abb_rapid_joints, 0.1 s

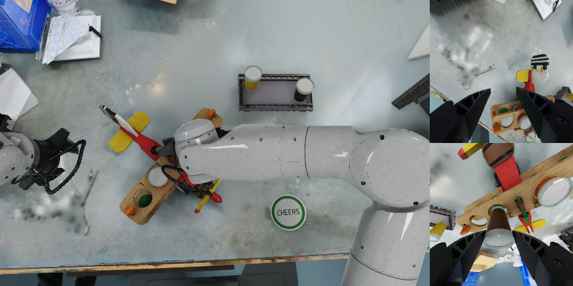R joints 30 -76 -29 -105 -15 -13 51, 443 67 210, 45 18 -87, -33 94 2, 52. L joints 95 45 -82 -112 157 23 43, 380 339 237, 24 -11 -96, 74 -62 26, 59. Camera 120 6 1026, 34 -2 -94, -5 -100 0
T_ROB_R: MoveAbsJ [29.7,-75.6,-29.2,-105.0,-14.9,-12.5,51.4], vmax, fine, tool0;
T_ROB_R: g_MoveTo 51.6;
T_ROB_L: MoveAbsJ [95.0,45.2,-81.5,-112.3,156.9,23.3,43.3], vmax, fine, tool0;
T_ROB_L: g_MoveTo 59.1;

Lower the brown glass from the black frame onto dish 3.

T_ROB_R: MoveAbsJ [29.3,-75.7,-29.6,-105.1,-15.4,-12.2,51.1], vmax, fine, tool0;
T_ROB_R: g_MoveTo 10.6;
T_ROB_L: g_MoveTo 59.7;
